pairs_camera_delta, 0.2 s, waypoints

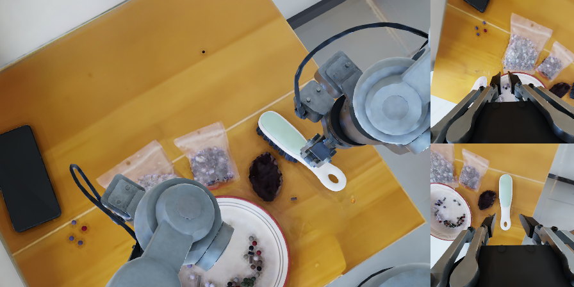R 156 1 1072, -11 17 98, 70 -69 20, 53. L -87 140 1070, -13 20 97, 54 -81 24, 15. Camera 1139, 0 -28 -96

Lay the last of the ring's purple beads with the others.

R: position x=+0 y=+0 z=+0 rotation rx=+0.0 ry=+0.0 rz=+0.0 grip=+1 | L: position x=+33 y=+10 z=-2 rotation rx=-1.8 ry=+3.3 rz=+0.1 grip=+1
